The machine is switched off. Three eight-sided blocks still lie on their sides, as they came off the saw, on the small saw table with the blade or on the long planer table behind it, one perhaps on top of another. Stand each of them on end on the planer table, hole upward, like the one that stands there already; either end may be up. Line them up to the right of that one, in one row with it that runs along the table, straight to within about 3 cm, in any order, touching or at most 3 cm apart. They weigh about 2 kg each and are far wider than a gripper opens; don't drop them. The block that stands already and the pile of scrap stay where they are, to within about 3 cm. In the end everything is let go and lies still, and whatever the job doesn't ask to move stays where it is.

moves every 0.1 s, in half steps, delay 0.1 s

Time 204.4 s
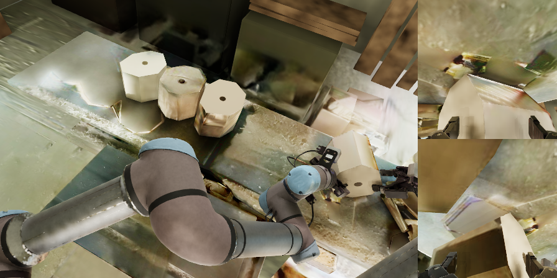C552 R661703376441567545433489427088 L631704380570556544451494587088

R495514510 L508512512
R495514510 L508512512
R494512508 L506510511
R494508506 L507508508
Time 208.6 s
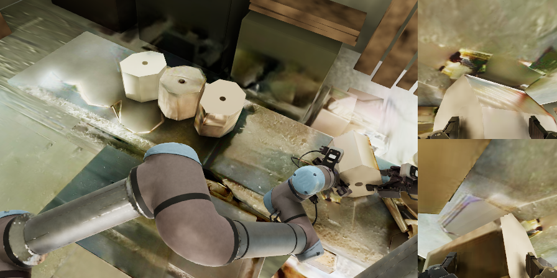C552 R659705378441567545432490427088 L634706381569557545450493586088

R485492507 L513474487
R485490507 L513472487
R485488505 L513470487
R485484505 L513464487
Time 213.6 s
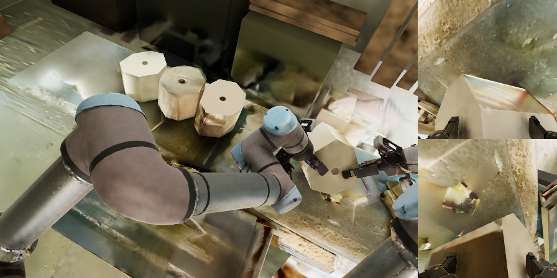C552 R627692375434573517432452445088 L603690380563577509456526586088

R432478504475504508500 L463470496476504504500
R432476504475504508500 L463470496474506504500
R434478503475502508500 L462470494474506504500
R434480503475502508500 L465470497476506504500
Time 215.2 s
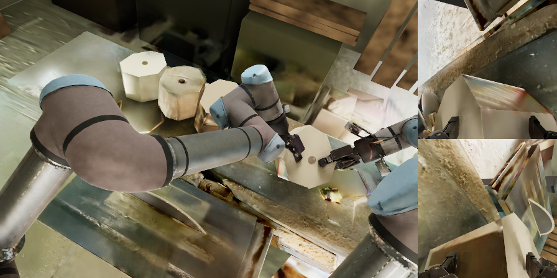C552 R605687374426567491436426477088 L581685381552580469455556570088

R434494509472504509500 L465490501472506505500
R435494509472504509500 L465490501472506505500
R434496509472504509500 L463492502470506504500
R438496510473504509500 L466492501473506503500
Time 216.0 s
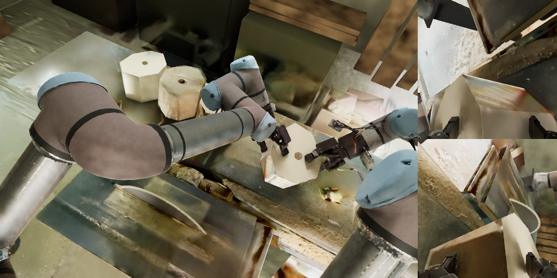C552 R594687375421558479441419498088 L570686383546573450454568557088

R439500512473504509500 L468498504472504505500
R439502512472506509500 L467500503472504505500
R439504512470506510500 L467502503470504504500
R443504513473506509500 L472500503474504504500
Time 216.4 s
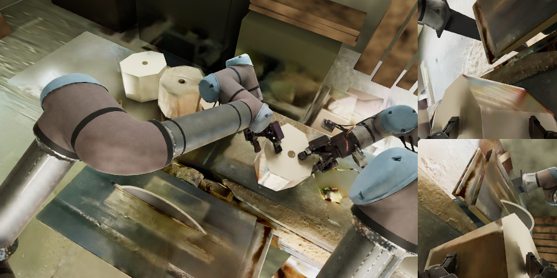C552 R588688375419553474444418508088 L565687384543568441452573549088

R443504513473504509500 L472502505472504505500
R445504512475504508500 L474502504474504504500
R449504513475504508500 L476502504473504503500
R455502511481504506500 L484500501479504501500
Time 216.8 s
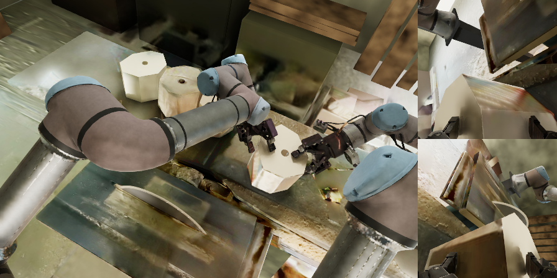C552 R583689376417547470446418519088 L561689385540562433451576542088

R462504513479504507500 L489502504479504501500
R466508513479504507500 L495506504478504503500
R474506511484504508500 L501504502482504502500
R478510509487504506500 L504506499487502500500
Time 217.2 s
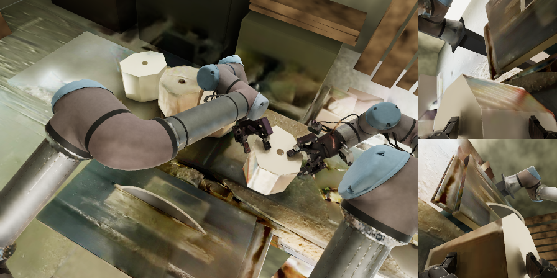C552 R581690376416543467448418526088 L558690386537557427450579535088

R482512508493502504500 L508508497491502499500
R484510509 L509504497
R484510509 L509506497
R484510509 L509506495
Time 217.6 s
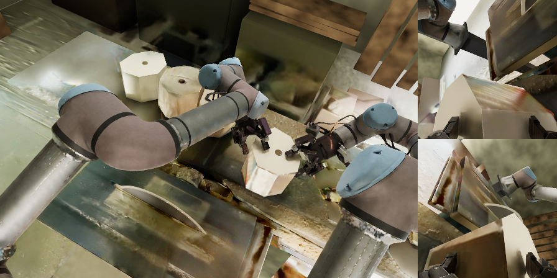C552 R580692376415540466450419529088 L558692386536555425449580533088

R485508507 L511502494
R485508507 L511502494
R485510507 L511504494
R487508506 L507502496
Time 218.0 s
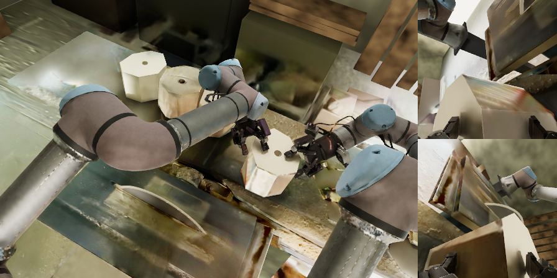C552 R580693377415540466450419529088 L557693386536554424449580533088

R491504505 L506500498
R493502504 L504498499
R497500503 L502496499
R497498503 L500496500
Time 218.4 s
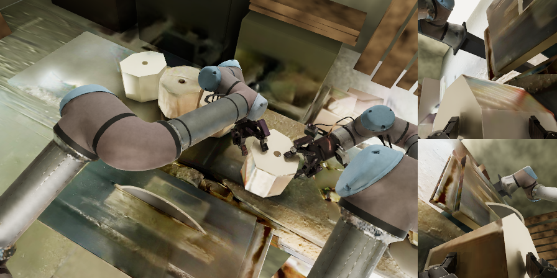C552 R580694377415540466450419529088 L557694387536554424450580533088

R499498503 L498496501
R501498502 L496496501
R503498501 L496496501
R504498501 L494496502
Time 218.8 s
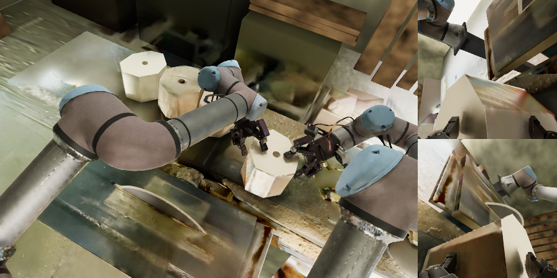C552 R580693377415540466450418529088 L557694387537554424450580533088

R506500500 L492496503
R508500499 L493496504
R508500499 L491496505
R508500499 L491496505
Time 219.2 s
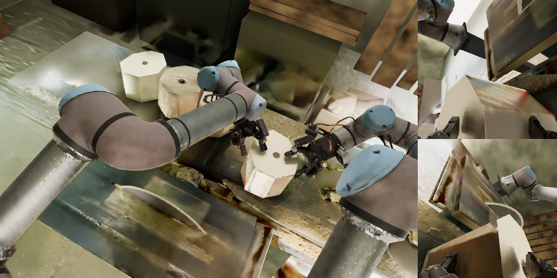C552 R581693377415540466450418529088 L557694387537554424450580533088

R508500499 L491496505
R508502499 L491496505
R506502500 L493496504
R504502501 L492496503
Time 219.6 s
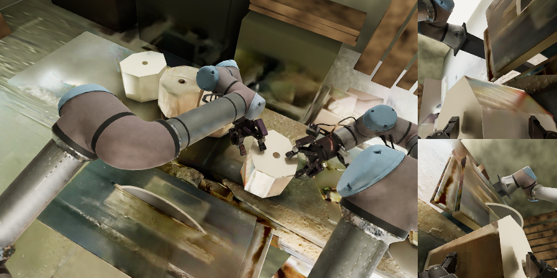C552 R581693377415540466450418529088 L556694387537554424450580533088

L494496502
L496496501
L496496501
L498496501
L498496501
L498496501
hold
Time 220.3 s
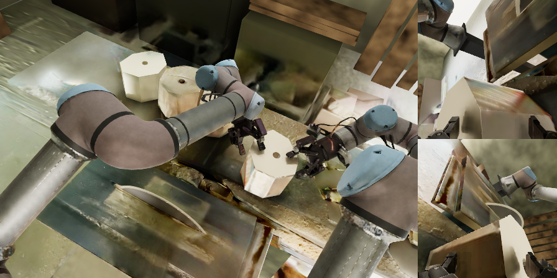C552 R582693377415540466450418529088 L555694387537554424450580533088

hold
hold
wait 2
R498494488506502494500 L496496493506500498500
R497490478513504487500 L489490485511500494500
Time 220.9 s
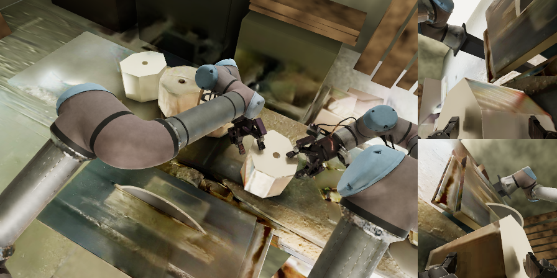C552 R582693377415540466450418529088 L555694387537554424451580533088

R496484470519506481500 L482484478516500492500
R496482470519506481500 L482482477518500492500
R495484466523508480500 L478480473520500489500
R493484466524508477500 L476480472520500489500
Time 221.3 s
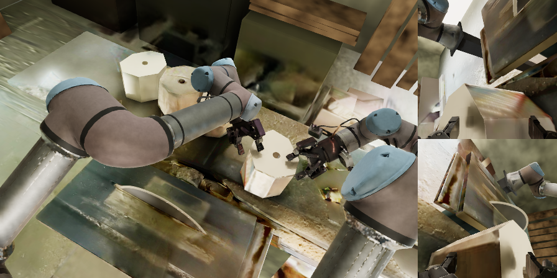C552 R581692373417548471445420525088 L553692385539558428453580538088

R492486463526508477500 L475478470522500489500
R492488469523508480500 L478482473518500490500
R492490469524508477500 L477482474520500489500
R492490469524508477500 L474482473520500489500
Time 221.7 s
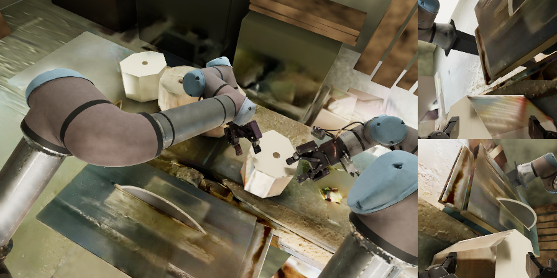C552 R580691369421558479439423519088 L550689382542562433457578545088

R489490468525508475500 L473482471522500489500
R491492473521508480500 L477484476518500492500
R491494473522508478500 L477484476520500491500
R489496474524508477500 L475484475520500489500
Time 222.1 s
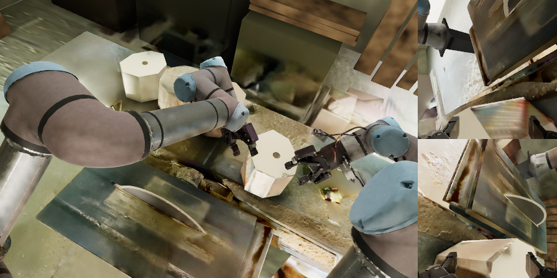C552 R579690366426567488432428513088 L547687379544565438460576551088

R489498472527508474500 L472484473523500488500
R486500471531510473500 L470484472525500487500
R484502472532510470500 L469484470527500487500
R485502473531510473500 L470484472525500487500
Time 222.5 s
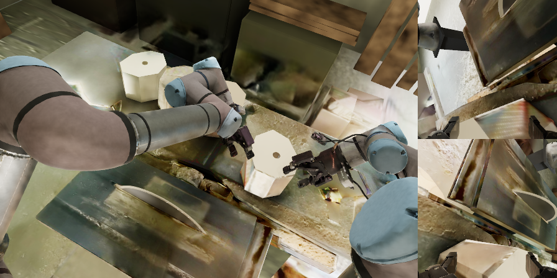C552 R578690363434575499425434508088 L543685376548569445464572559088

R483504474532510470500 L470484472527500485500
R482508477532510470500 L468484473527500485500
R483508480530510471500 L470486474525500485500
R484510482532510470500 L470488474527500485500
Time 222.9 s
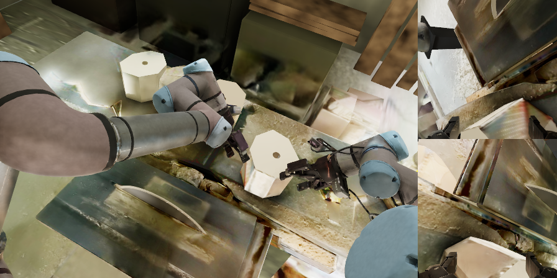C552 R576691360444582512418443503088 L540683373552571453468567567088

R482512483534512468500 L468488475529500486500
R485512486531510473500 L473490477525500487500
R484514489534510470500 L471490476527500487500
R482518491535512467500 L469490477528500484500
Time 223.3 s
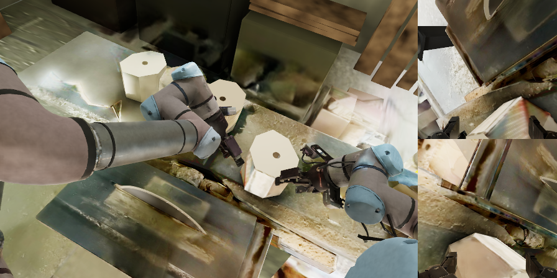C552 R574692358455586525411454500088 L536682370556573461472561574088

R485514492529510473500 L475492481523500488500
R486518496532510470500 L475492481527500485500
R485522499535512467500 L472492480528500484500
R486526503540512463500 L472492480534500482500
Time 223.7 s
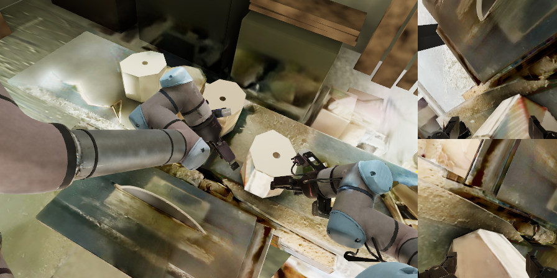C552 R573695357467586538406465499088 L533681368561573469475554580088

R485530507544514460500 L470492478536500482500
R487532513545514458500 L470492480538500481500
R489534516545516458500 L473494482537500479500
R491532522546514460500 L476494485537500479500
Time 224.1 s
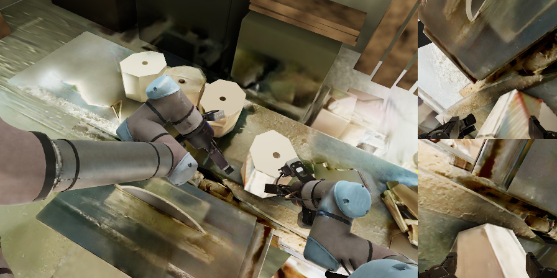C552 R572699359485582555402482499088 L529680365567572480479543588088

R494532525544514460500 L478496486535500480500
R495526523536512469500 L484496489530500484500
R496518527525508479500 L486496490530500484500
R496510531515506487500 L489496491532500483500
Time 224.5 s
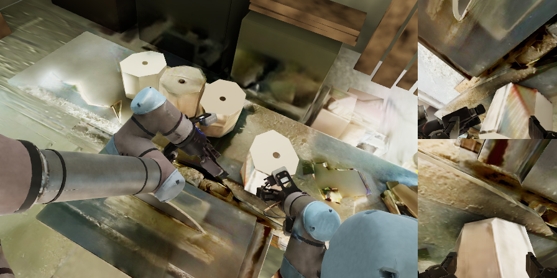C552 R571703362500573569400497503088 L526679364572569491482532593088

R496504531508502493500 L492498494534500482500
R496500531 L494498496536500482500
R496500533 L497498497529500486500
R496500533 L497502499520500491500
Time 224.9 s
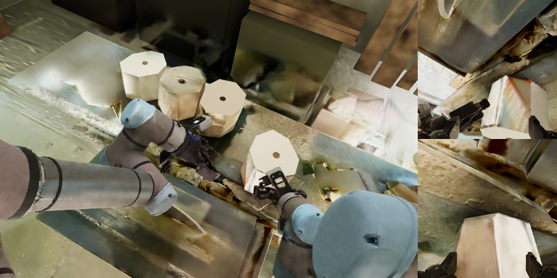C552 R571703366503571571400500504088 L525678363577564500484519597088

R496500539 L499504498511500494500
R497500541 L499504498
R498498545 L499504498
R497498537 L499504498
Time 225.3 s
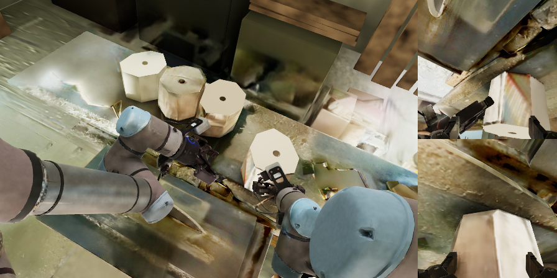C552 R570703370503570571400500504088 L525678363579561503484515598088

R496498537 L500504500
R496500539
R496500544
R495500548
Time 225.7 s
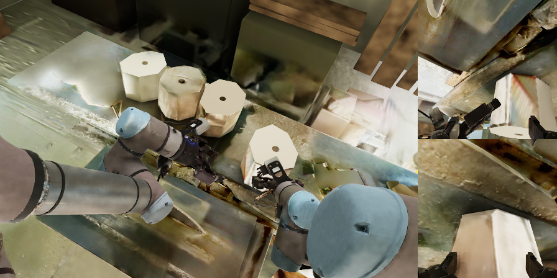C552 R570703375503570571400500504088 L525679363579561503484515598088

R496498550
R496498544
R496498544
R496498544
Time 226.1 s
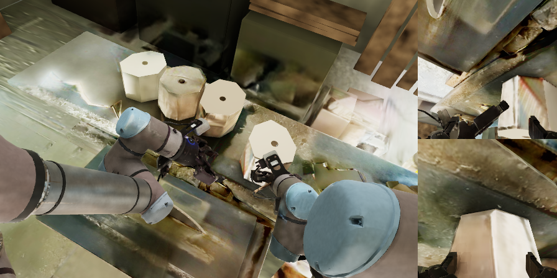C552 R570703381503570571400500504088 L525679363579562503485515598088

R496500546
R495500548
R496500550
R496498544
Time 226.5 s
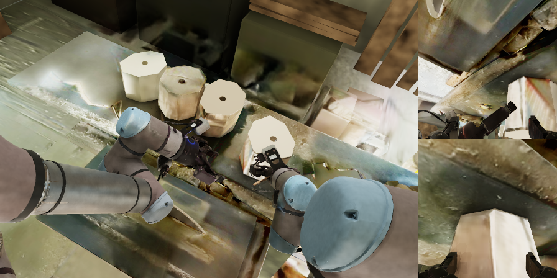C552 R569703386503570571400500504088 L525679363579562503485515598088

R496498544
R496498544
R496498546
R495498548
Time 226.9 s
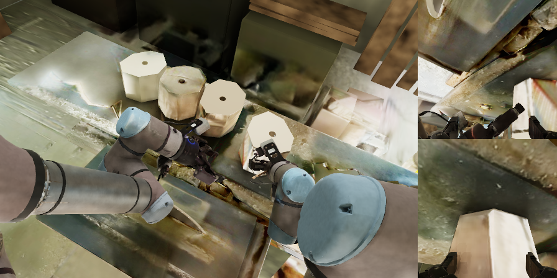C552 R569703391503570571400500504088 L525679363579562503484515598088

R496500550
R496500544
R495500542
R496500539
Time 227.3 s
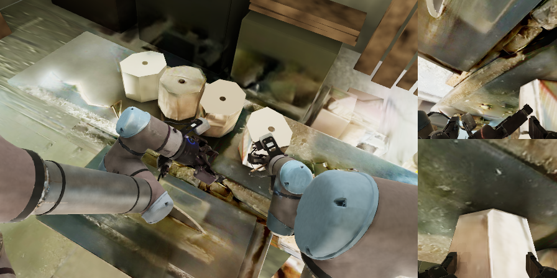C552 R569703397503570571400500504088 L525679363579561503485515598088

R496498539
R496498537
R497498535
R496498531
